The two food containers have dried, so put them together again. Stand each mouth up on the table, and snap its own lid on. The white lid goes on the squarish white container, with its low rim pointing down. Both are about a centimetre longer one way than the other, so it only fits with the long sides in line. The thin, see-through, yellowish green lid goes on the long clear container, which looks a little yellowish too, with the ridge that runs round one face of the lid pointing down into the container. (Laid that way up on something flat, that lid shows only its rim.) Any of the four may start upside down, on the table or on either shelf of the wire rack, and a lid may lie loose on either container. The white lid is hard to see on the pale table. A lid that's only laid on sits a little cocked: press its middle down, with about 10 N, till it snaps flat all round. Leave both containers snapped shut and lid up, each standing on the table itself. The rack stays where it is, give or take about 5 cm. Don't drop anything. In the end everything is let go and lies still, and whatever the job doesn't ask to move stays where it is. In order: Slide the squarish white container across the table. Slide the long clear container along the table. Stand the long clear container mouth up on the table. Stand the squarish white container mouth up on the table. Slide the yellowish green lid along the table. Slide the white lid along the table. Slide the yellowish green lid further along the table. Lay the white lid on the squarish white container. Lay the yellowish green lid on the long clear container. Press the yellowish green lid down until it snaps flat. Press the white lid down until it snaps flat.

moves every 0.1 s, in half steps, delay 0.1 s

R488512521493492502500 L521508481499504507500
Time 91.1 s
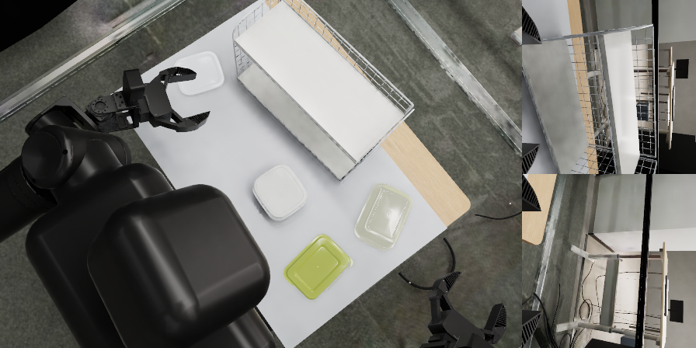C578 R608725249561526575578499437094e491719175 L467730352590529533535498406095e364682268

R475522541485482503500 L543518460499510514500
R471520549483480505500e543484460 L550516453499512514500e470476556
R471520549483480505494e547482461 L549516452497512516494e466476570
R469524552482480503494 L551520443496514517494
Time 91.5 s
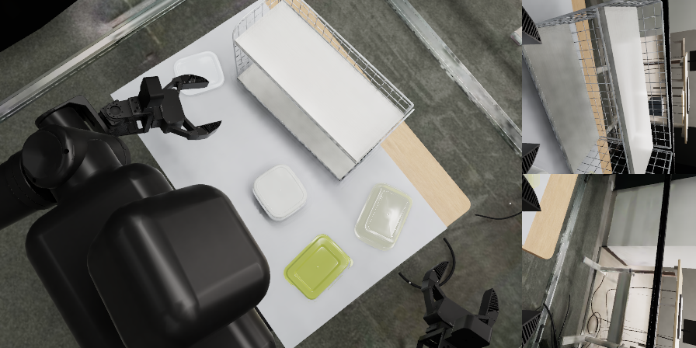C578 R604729255553534577583497444094e496718171 L473732348589536529531501405095e362680272

R470522550485480503495 L549516449497512513494
R470520550485480503494 L552514452497512513494
R471526549482480503500 L553516450497512516500e504526562
R471524546483480505500 L553508453500512513500e508530563
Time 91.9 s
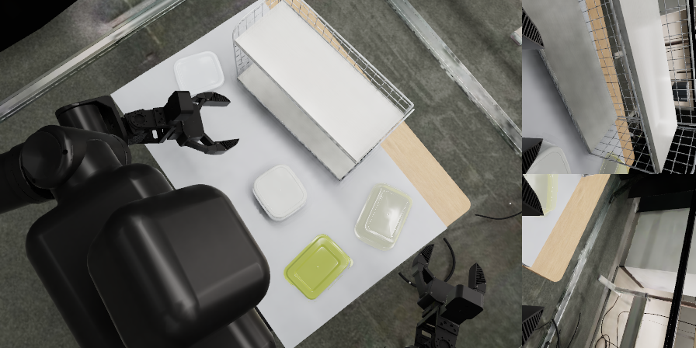C578 R598735266540547579591492459088e506716168 L484738337584550520522502402087e361682284

R472524547483480505495 L553512450499512514500
R471524549482480503500 L555514451497512516500
R472522547485480503500 L553508453498512512500
R472524547483480505495 L555508454498512512493
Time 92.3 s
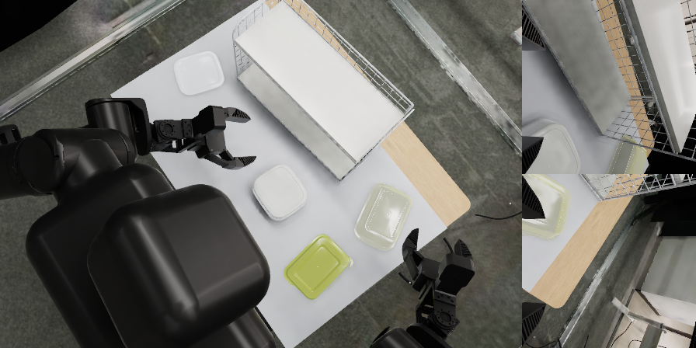C578 R591740275527557577596491473083e517713170 L493742327579560513514504401086e366692296

R471528549481480505500 L556512450499512514493
R472522547485482503500 L556506453498512512495
R474524546485482503500 L557506451498512512495
R472528547481480505500 L559510452499512514500
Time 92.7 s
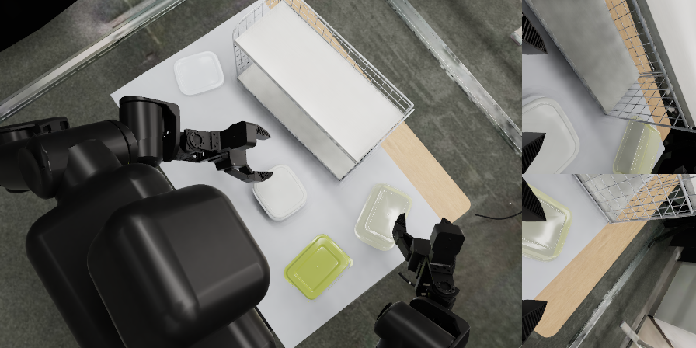C578 R586745285514567573599492488080e528711175 L503746318572569507506503400079e380706306

R474524546482480503500 L558508454498512512500e610560529
R475522547485480503494 L556510456498512512495e612550521
R474526546483480505494 L552516457499512514500
R476522542485484503495 L552510457498510512500
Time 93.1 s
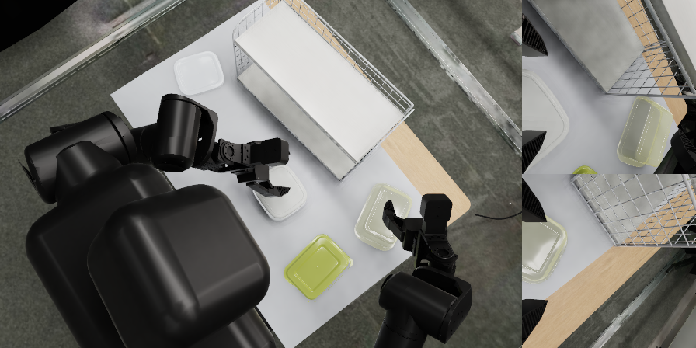C578 R580750294502576565600495503077e538708184 L513750308564577500498502400075e401718311

R486512527490490502500 L533506485501504508500
R488510521492492501500 L526508487501504508500e561494552
R488512521492492501500 L525512484501506508500e557494541
R484512523493490502500 L524512483501506508500
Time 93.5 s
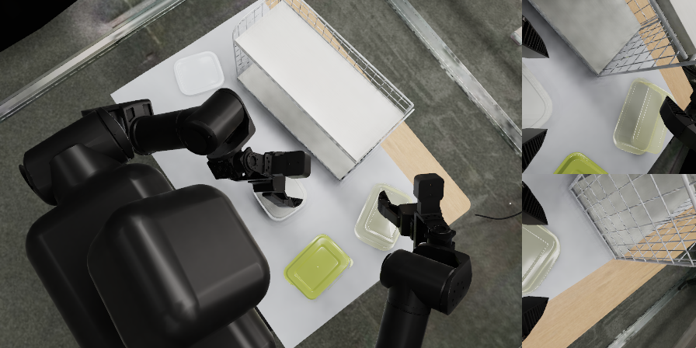C578 R576753300496581559599497511074e543705192 L519752303559581497494501400073e415719320

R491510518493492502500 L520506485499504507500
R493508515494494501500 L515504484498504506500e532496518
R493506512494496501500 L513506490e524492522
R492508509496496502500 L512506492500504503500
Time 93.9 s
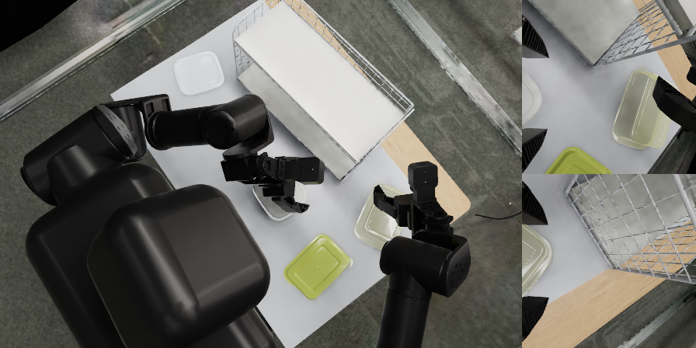C578 R574755303492583555599499516074e545704196 L523753300555583495491500400073e424719323

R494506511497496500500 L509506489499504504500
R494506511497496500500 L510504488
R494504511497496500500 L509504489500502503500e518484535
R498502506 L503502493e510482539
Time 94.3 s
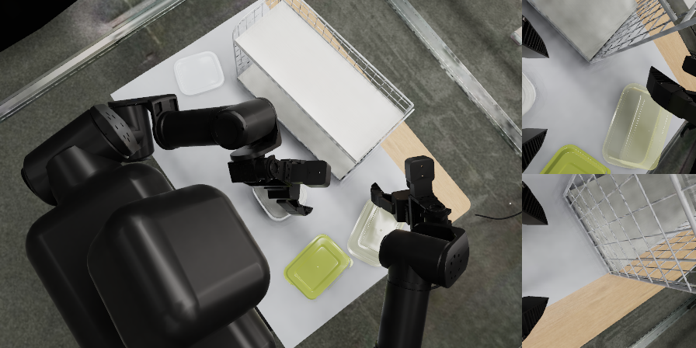C578 R573756305490584553598500519074e546703199 L525754298553584494490500401073e427718324

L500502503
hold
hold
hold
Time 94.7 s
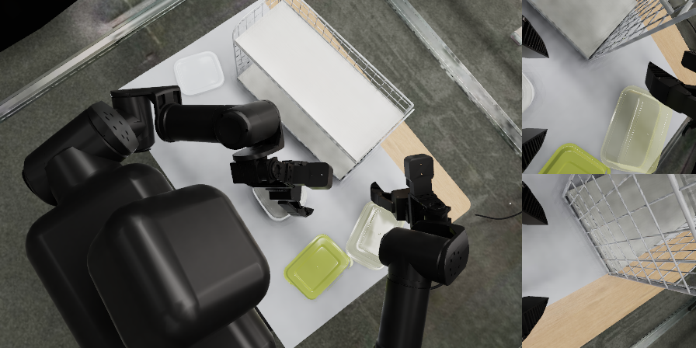C578 R573756305490585552598500520074e547703199 L525754298553585494489500401073e428716329

R487508487499492502500 L504530498
R476516476500486500500 L508558496
R474520466500484500500 L495558493e482484529
R468522466499482502500 L487546494e480480535
R471520466500482500500 L472524503
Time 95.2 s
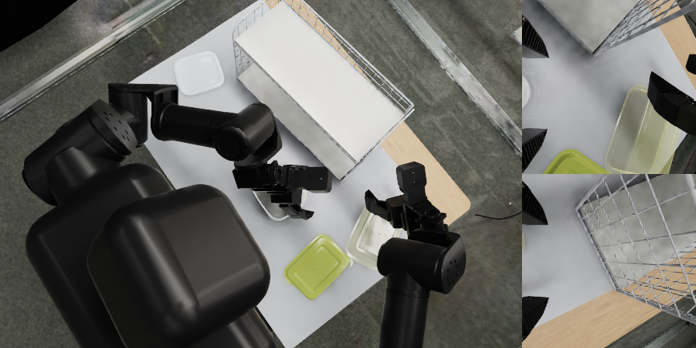C578 R569759301485585551596500529074e547702194 L526763297553585494489500401073e424715331

R469520468500482500500 L458508502
R474522471499486502500 L442500502498502499500
R479524478499490502500 L433498507500500497500
R488516486 L452498505
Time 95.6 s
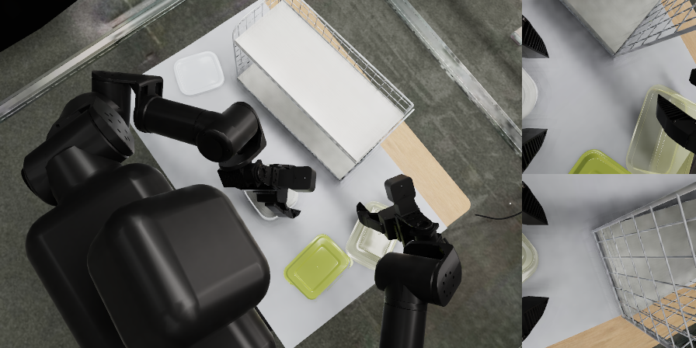C578 R564763296479584549592500540074e546702188 L517765299553584494489500401073e415710336

R494516485498496499500 L453498501500500497500
R495518483498496499500 L441496506
R496516486 L449500503
R503512487 L450500501498502499500
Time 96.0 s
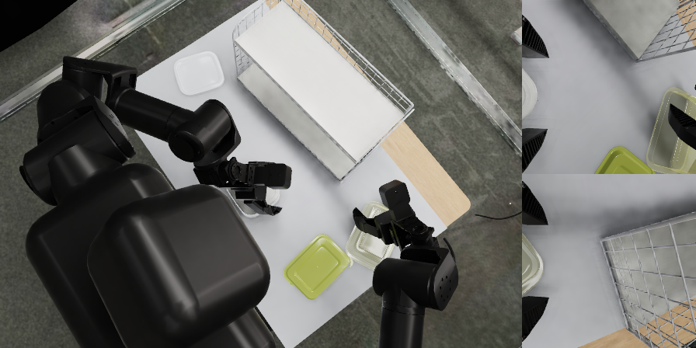C578 R562765293478585548590500543074e546702187 L508765300555583495489501401073e404705339

R508510486 L439496505499500494500
R508508486 L450500501
R513504484502500501500 L448500497497502500500
R518502478505500504500 L439498505498502496500
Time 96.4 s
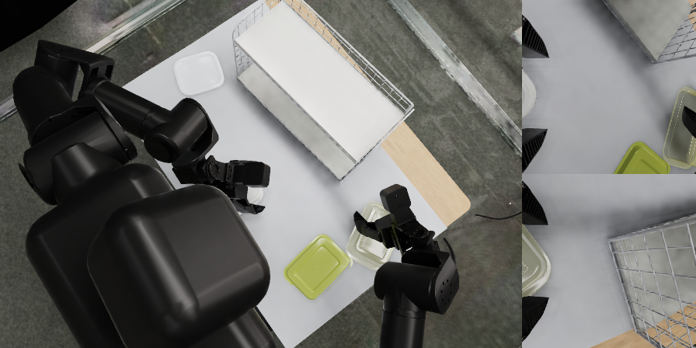C578 R563767291477585548590500543074e545702185 L497765301557582494489501401073e393694343

R516504480 L451502504
R519502477503502503500 L448502497
R521498474506500502500 L439496502498500496500
R522502476 L449500500
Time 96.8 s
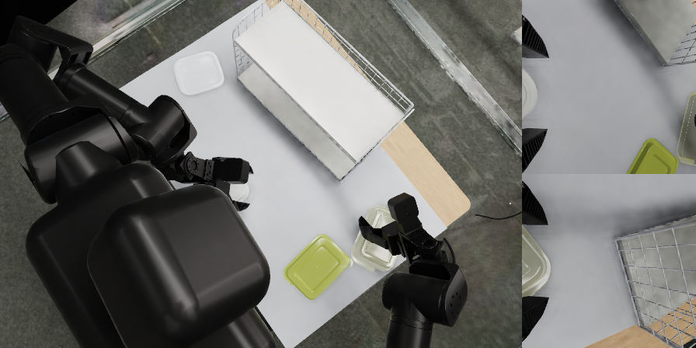C578 R566766288475582551590500543074e545701181 L487764303559580494489501401073e386681348

R520500478503500503500 L443506495
R522498476507500503500 L440500501498500499500
R526502474 L446504500
R516502480502502501500 L452506500499502502500
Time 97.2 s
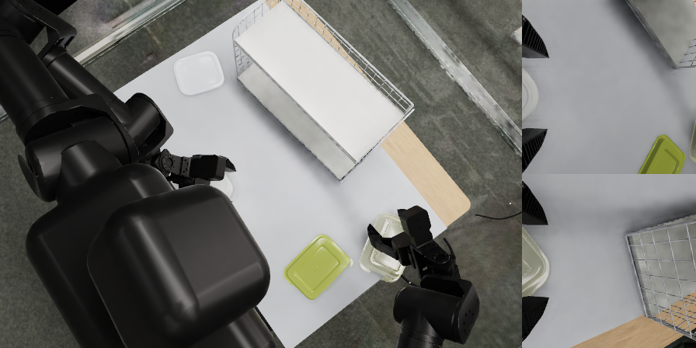C578 R571766283474580554590500543074e545699177 L476764304560579494489500401073e385667353

R513500484 L458502502
R514502483502500501500 L458504502500500500500
R510500488 L466504501
R509502489 L476504498
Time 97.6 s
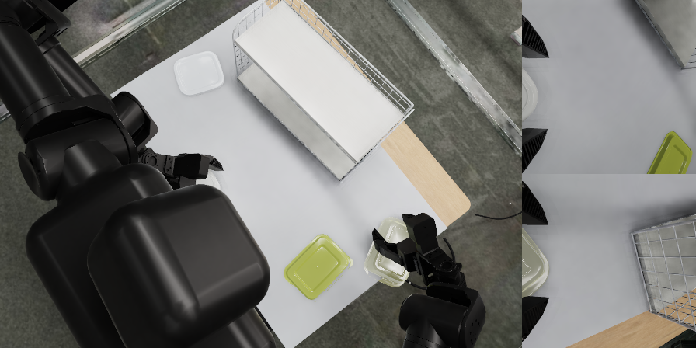C578 R573766281474579555590499544074e545698176 L470763304561579493489501401073e386660355

R505502491 L480502499
R506502489 L482500501
R507502488 L480502499
R509500489 L482502501
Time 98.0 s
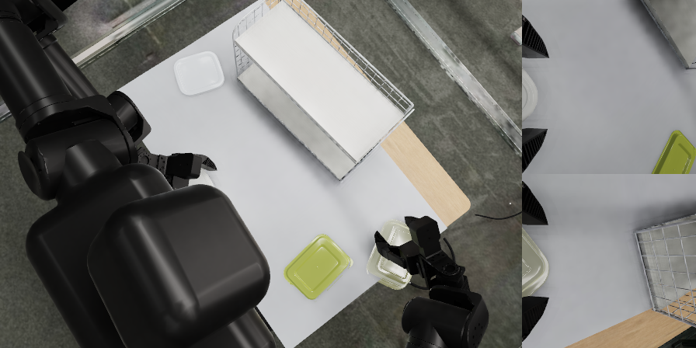C578 R574766279474579555590499544074e545698175 L465763304561579493489500401073e387657357

R508500491 L482502501
R506502492 L483502502
R503502493 L488502498
R502500494 L493502499
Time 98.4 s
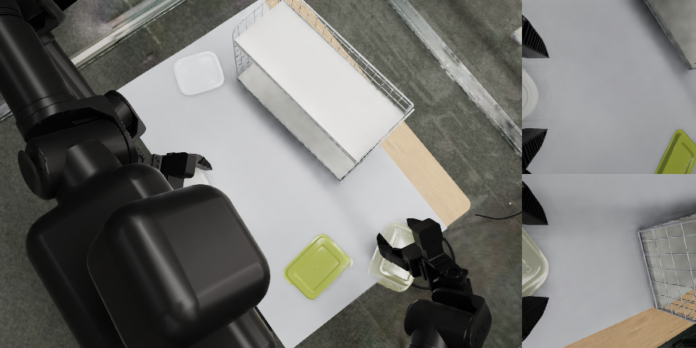C578 R575766278474579555590499544074e545698174 L463763305561579493489500401073e388655357

L496502499
L496502499
L497502497
L498502499
L497502500
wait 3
R496474505502504507500 L501478498504502498500
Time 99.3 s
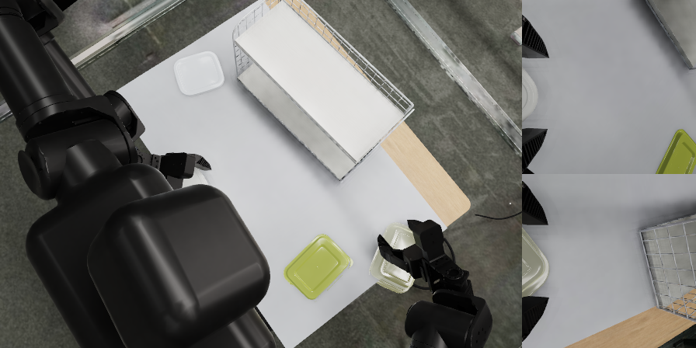C578 R576766278474579555590500543074e545697174 L462763305561579493489500401073e388654358

R497446507504508511500 L506456499508504496500
R501442498506510512500 L504448495511504493500
R501452486505512517500 L495452496512506492500
R506474461504516524500 L478466492516508490500
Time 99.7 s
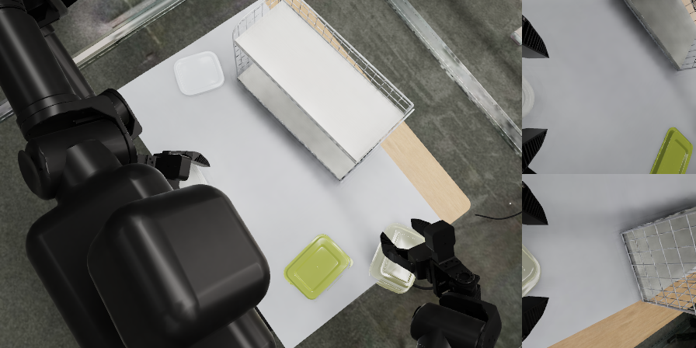C578 R575757277470575559592507538074e545696171 L462756305563577498486508401073e391650359

R508484445509518528500 L465476495522508489500
R511494435507522529500 L451484494522508489500
R511496432506522531500 L446490497526510487500
R511494432506522531500 L443494498526510487500
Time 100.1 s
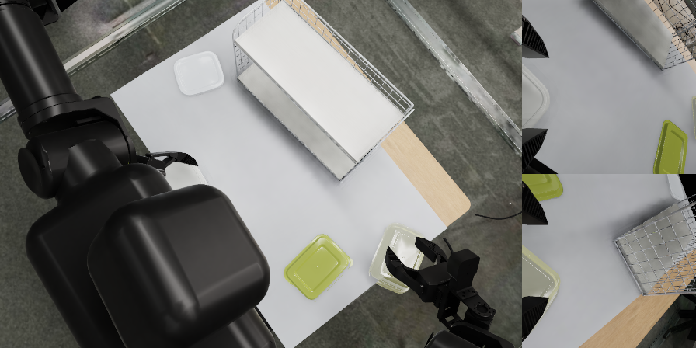C578 R575753267463564567593525527074e542694164 L455751305571570506481527405073e391648360

R513496433506522531500 L444494496524508489500
R511496435506522531500 L446492497526508490500
R513496433506522531500 L446492497527510489500
R511494432506522531500 L446492497526510487500
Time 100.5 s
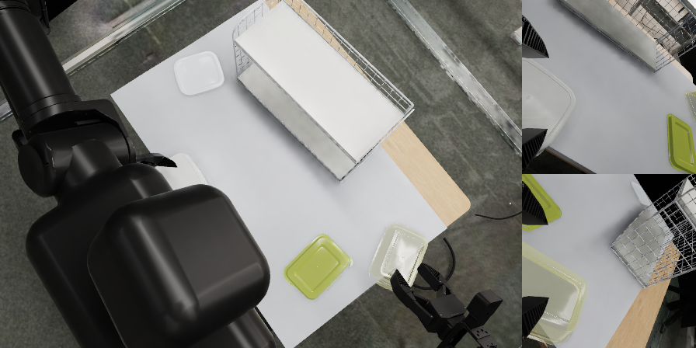C578 R576751256461553575589543516074e538692157 L445749305577563513478545413073e388651358

R511496432506522531500 L446494497526510487500
R510500436506522531500 L448494497527510489500
R511502442506522531500 L450498498527510489500
R508512458506522531500 L466508498527510486500
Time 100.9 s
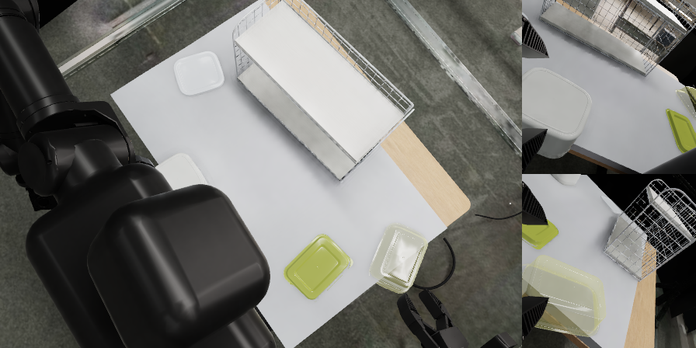C578 R578749241462537585577564506074e533691152 L433747305585550519477566428073e383656354

R506524474505522532500 L477520500527510486500
R501532486506522533500 L487526500527508486500
R505532491508522532500 L493530502528508487500
R502532494508522532500 L497532503530510485500
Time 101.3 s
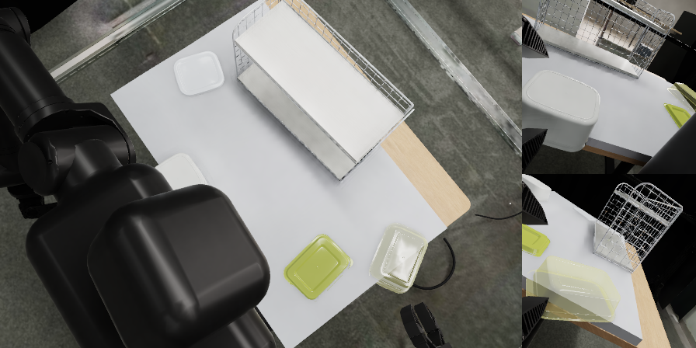C578 R579752236468527591562578499074e530694152 L428750304590539521479579442073e377662348

R502532494506522531500 L499532504529510483500
R504532495506522531500 L502530504528510484500
R505528497509522530500 L505528504530510485500e473534450
R504524501509522530500 L506526505530510485500e473532447
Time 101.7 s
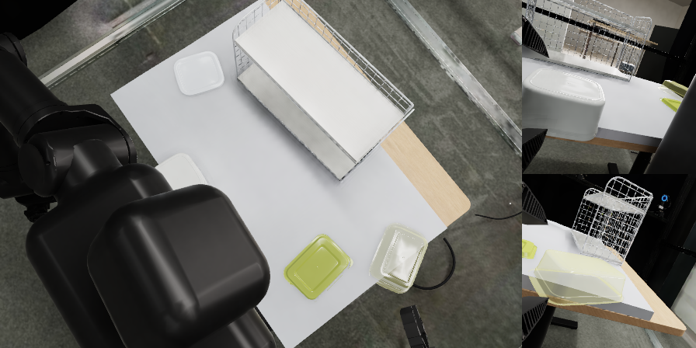C578 R579759235479514597540592496074e528700157 L427757304595523519485592464073e371671339

R505524504506520531500 L501526506528508487500
R506514502503512518500 L502514507518504491500
R506512502505512517500 L508510506515504491505
R505514504505514519500 L509510505519506489505
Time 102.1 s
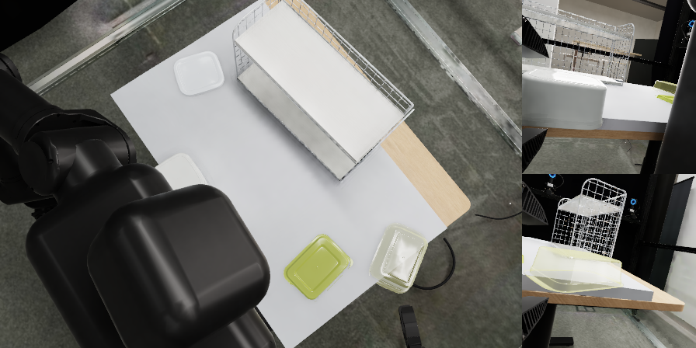C578 R579762235489506599522598496074e526704160 L426762304598513517490597480073e368677330

R500518503505514519500 L509512505519506489500
R503514503505514519500 L509512505519506489505e490520464
R503516503504514521500 L509512505519506489500e489520460
R505516504505514519500 L504514508518504491500
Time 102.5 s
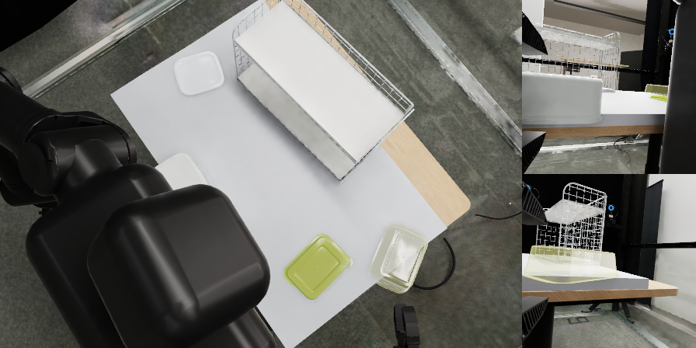C578 R579765236498501600507600499074e525706163 L427764303599504513496600493079e367681325

R503510503503510513500 L505508507512502494500
R502504501 L506502505505500497500
L505498504
L506498502
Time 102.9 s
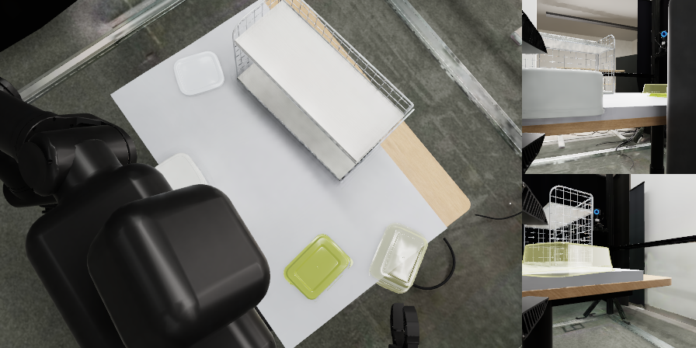C578 R580767236503500600500600500074e524708164 L427766304599501511499600500081e367684322

L506498502
L506498502
L505498504
hold
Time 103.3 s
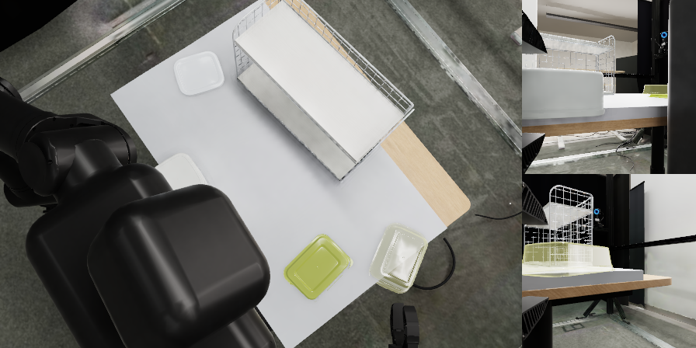C578 R580767236503500600500600500074e524708164 L427766304599501511499600500081e367684322

hold
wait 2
R502500520500500500494 L516498503500500500493
R502500532500500500494 L527498504500500500493
R504494537501500498495 L528498507501500498494
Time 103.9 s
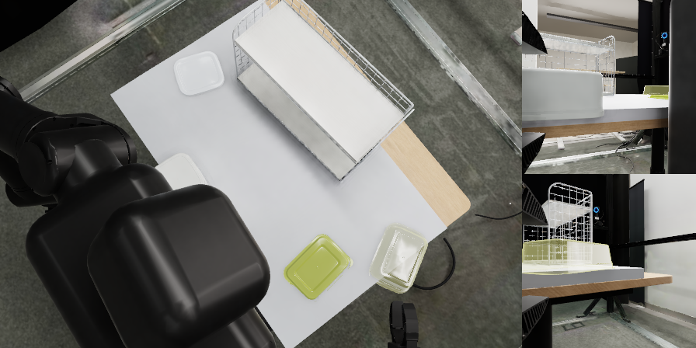C578 R580768237503501600499600499073e524708165 L429766304599500511500600500080e367684322

R504494521 L516500505
R505494517501500498492 L510500503502500501488e493494489
R505498517501500498492 L510500503500500503489e490494487
R503498518500500500493 L507500503499498502491
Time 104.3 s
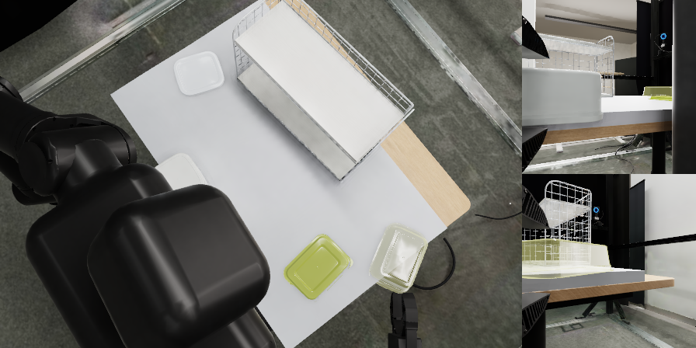C578 R580767243503500600500600500065e524709167 L433765305599500511500600501069e367684322

R500500516 L507500501
R503496515 L508502499
R503496515 L509502502
R503498515 L509500502
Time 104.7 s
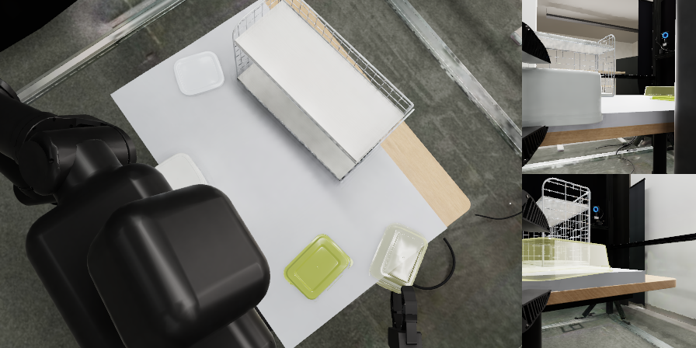C578 R580767246503501600500600499061e524710168 L435765305599500511500600500063e366683321

R501498508501500498474 L504500501500500500479e495498491
R500498503501500498474 L502502501500500500479e495498491
R502498501500498500480 L496504502500500503484
R500500500500498500491 L496502499500500503491
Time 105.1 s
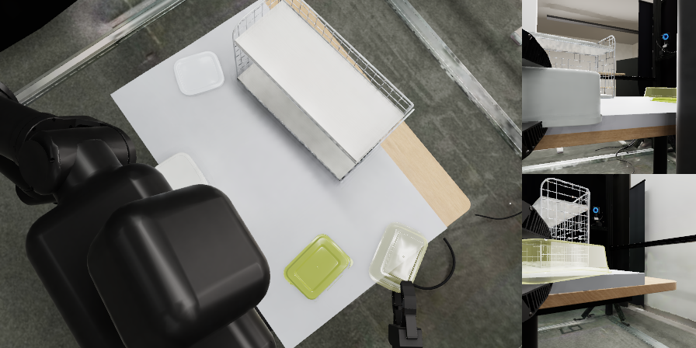C578 R580766248503500600500600500044e524710169 L436765306599499511501600500051e366683320

R501500498500500500491 L496504499500500503491
R501502498500500500491 L497504500502500501491
L497504500
L497504500
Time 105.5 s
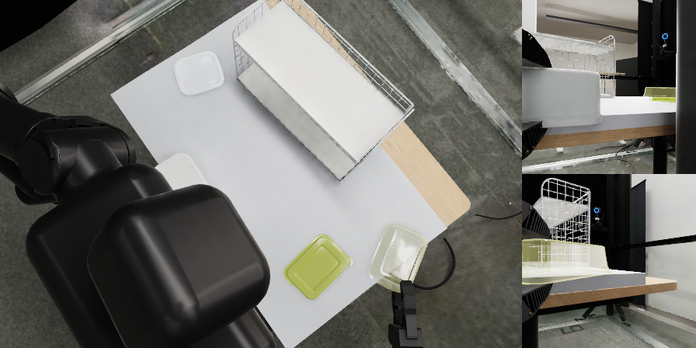C578 R580766248503500600500600500044e524710169 L436765306599499511501600500051e366683320

hold
hold
R501480498 L498482499
R501462498 L498464499
R501448508500500497490 L510450500496500499490
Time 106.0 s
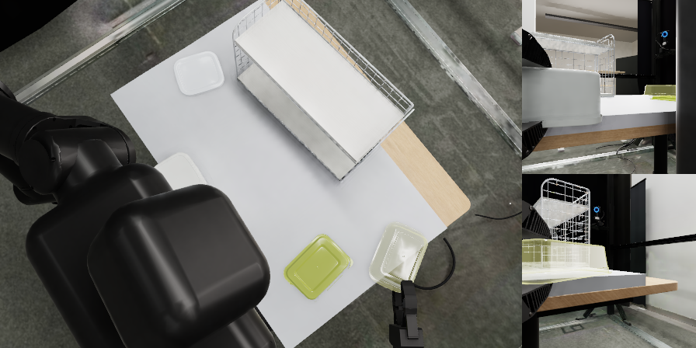C578 R580766248502500600499600500044e524710169 L436764306599501511499600501051e365682321

R499448517499500494490 L522446502493500499490
R499446540498500490490 L542444505490500500490
R498446557494500488490 L557444505487500503490e504458537
R497462539499500492490 L542460503493500499490e501474518
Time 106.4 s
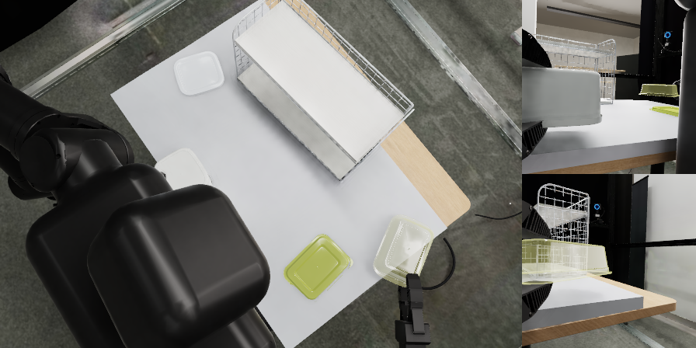C578 R581755253503504600504600496044e519711165 L441754306599504511496600495051e365674328

R500484510 L514480498
L503494500
L503494500
L503494500
L503494500
L503494500
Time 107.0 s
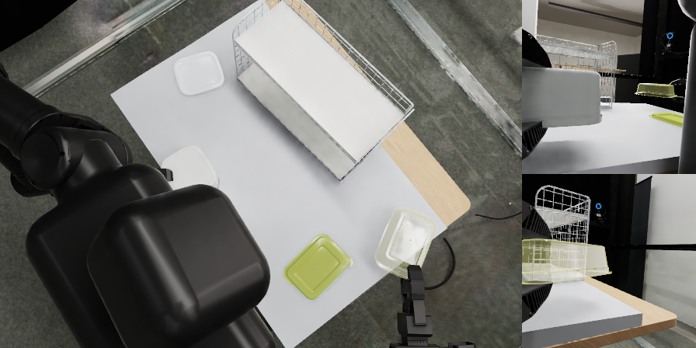C578 R581752256503504600507600496044e517712166 L444751307599504511497600493051e366671330

L503496500
hold
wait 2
R494494508500498484490 L519496505484502500490
R489490514498496468490 L538492510468506502490
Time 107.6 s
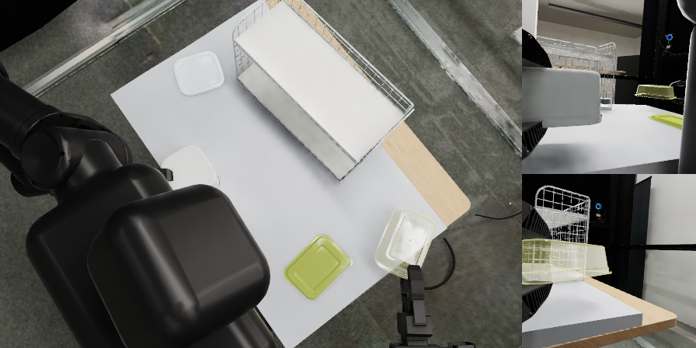C578 R581752256503504600509599496044e516712166 L445750307599504511497600491051e366671332

R483488517497496462490 L547490515463508501490
R483488517496496463490 L547492512463506501490
R483488517495496462490 L546492514465506502490
R483488517496496461490 L546490514463508501490
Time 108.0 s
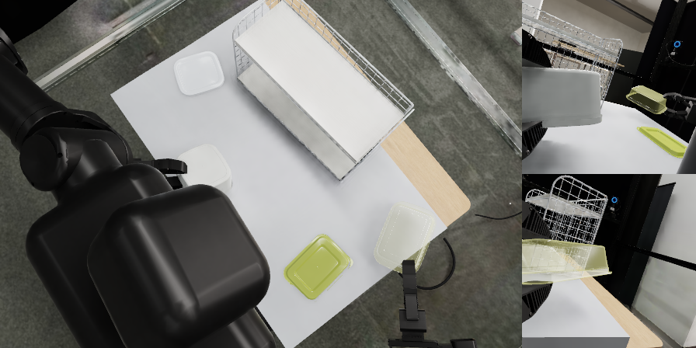C578 R579750259502506600532595494044e512712164 L453749309600507506495594468051e371669339

R481490518497496462490 L544492512463508501490
R482490516496494463490 L543494514465506502490
R485492516496494463490 L539496516466504504490
R487492516497494462490 L536496513467504506490
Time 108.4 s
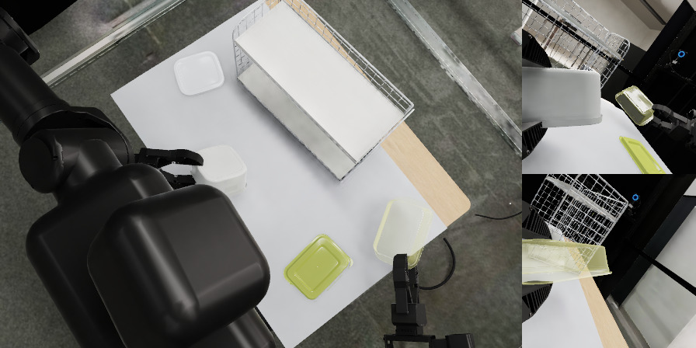C578 R576748262502509600561579492044e507712162 L463747311600510498491579440051e376668345

R487496513499494463490 L534498512467504506490
R487496513498494465490 L531498512465504505490
R487498513498494465490 L530498514464502507490
R487494513499494463490 L531498512465502508490
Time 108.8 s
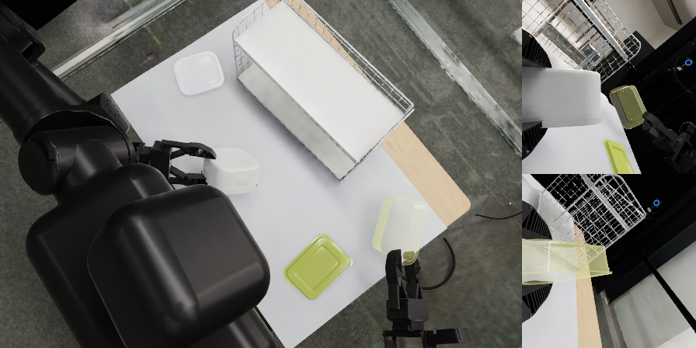C578 R575747265501511599581559493044e505712161 L469746313599513492485560421051e378668347

R487498513496494463490 L532498511465504508490
R487496513496494463490 L530498511464504507490
R488496511499494463490 L528498510464502507490
R488496511499494463490 L528500510464502507490
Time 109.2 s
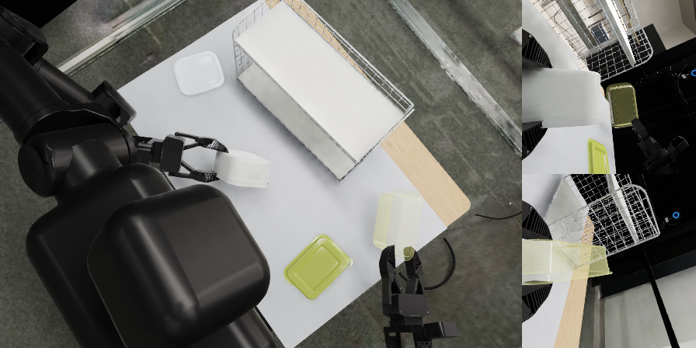C578 R573746267500513599594534496044e503712161 L476745315598516485480535409051e378671346

R488502511496494463490 L529500508464502507490
R491500511496496463490 L528500510465502508490
R492502509498496465490 L525500507464502510490
R492504509498494465490 L523500506464502510490
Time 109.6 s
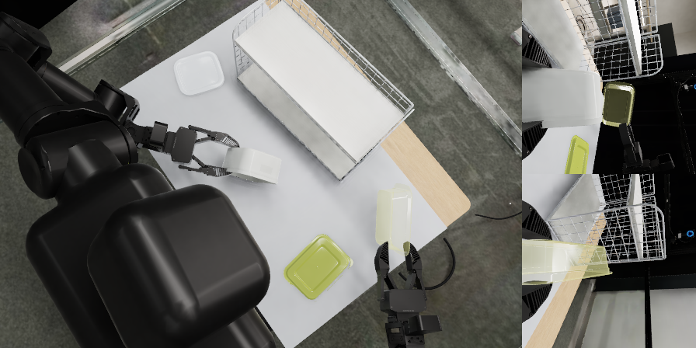C578 R571745269500515599600506499044e503713162 L482745317596517479478508403051e379674345

R497506507499494463490 L520500501466502511490
R498504509499494463490 L520504501466500514490
R498508506498494465490 L518506499465502515490
R498506506499492463490 L517504498465502515490
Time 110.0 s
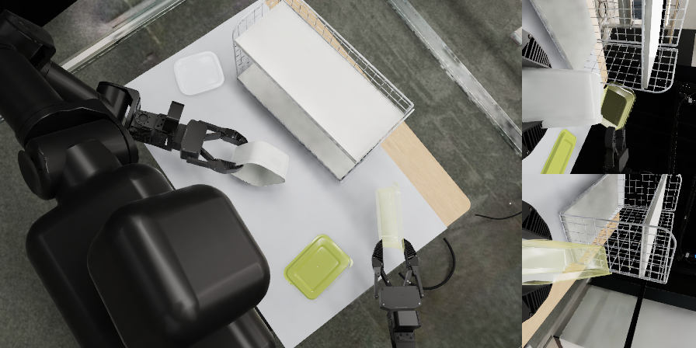C578 R569746270499517599598478504044e503714163 L487746319595519474478481404051e380674347

R499508507499492463490 L516504500465502515490
R499506507499494463490 L514504498466502514490
R499506507499494463490 L514506501467500515490
R499506507499492463490 L516506500466502516490
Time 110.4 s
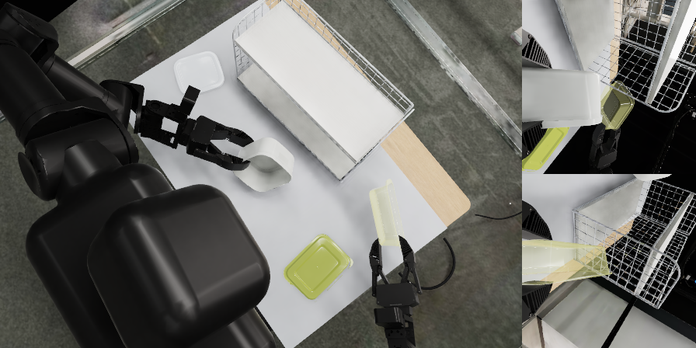C578 R568747272498519598587452510044e506714165 L490747319592522469481455413051e382672349

R499504507499492463490 L517502501465502515490
R499504507499494463490 L519500505466500514490
R502504504499494463490 L519502502466502514490
R502504504500492464490 L517502501466502514490
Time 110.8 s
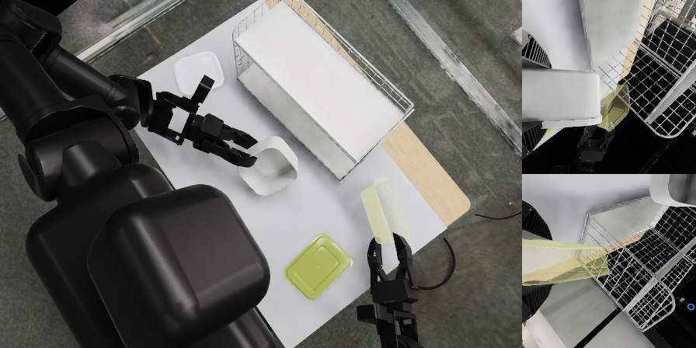C578 R567748273498520598570430516044e509715167 L493749320589524462488432428051e383671351

R502506504500492464490 L515502504467500515490
R505506504500494464490 L510506503467500515490
R506506502502494463490 L507508503469500516490
R504508501502492463490 L507510503468498518490
